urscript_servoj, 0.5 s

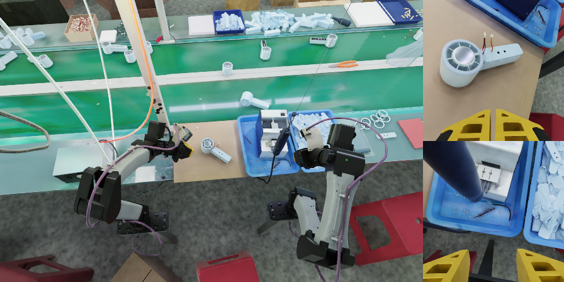R joints -21 41 60 -81 -16 -28, 149 -318 230, 52 10 -85, 19 -98 0, 33. L joints -20 81 42 -16 45 20, 257 93 120, 14 -80 -58, -85 -40 35, 0. Camera -171 28 962, 48 -3 -88, -8 -100 -2
servoj([-0.3735, 0.7186, 1.0506, -1.4159, -0.2880, -0.4965]) # right
rq_move(165) # right
servoj([-0.3466, 1.4159, 0.7332, -0.2845, 0.7868, 0.3529]) # left
rq_move(255) # left

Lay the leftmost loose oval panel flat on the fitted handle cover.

servoj([-0.5228, 0.9398, 1.0013, -1.2194, -0.4023, -0.7264]) # right
